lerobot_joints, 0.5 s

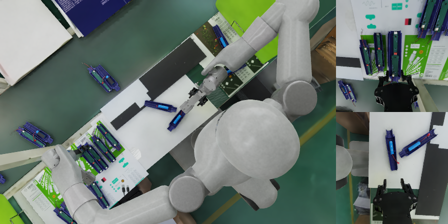R joints 95 40 -129 -130 66 42 3, 209 -50 91, -4 30 -95, 99 12 0, 47. L joints -91 69 121 -67 85 -65 14, 360 517 85, -3 -10 -99, -8 99 -10, 38. Camera 187 141 1274, 5 -4 -100, -64 -77 0
{"right_j1.pos": 95.4, "right_j2.pos": 40.1, "right_j3.pos": -129.0, "right_j4.pos": -129.7, "right_j5.pos": 66.2, "right_j6.pos": 42.2, "right_j7.pos": 2.8, "right_grip.pos": 67, "left_j1.pos": -91.4, "left_j2.pos": 69.2, "left_j3.pos": 121.0, "left_j4.pos": -66.5, "left_j5.pos": 85.3, "left_j6.pos": -65.1, "left_j7.pos": 13.8, "left_grip.pos": 54}

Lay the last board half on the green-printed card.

{"right_j1.pos": 91.6, "right_j2.pos": 39.6, "right_j3.pos": -127.0, "right_j4.pos": -128.0, "right_j5.pos": 61.5, "right_j6.pos": 38.2, "right_j7.pos": 4.6, "right_grip.pos": 73, "left_j1.pos": -89.9, "left_j2.pos": 65.0, "left_j3.pos": 128.7, "left_j4.pos": -55.8, "left_j5.pos": 92.7, "left_j6.pos": -58.0, "left_j7.pos": 28.9, "left_grip.pos": 1}
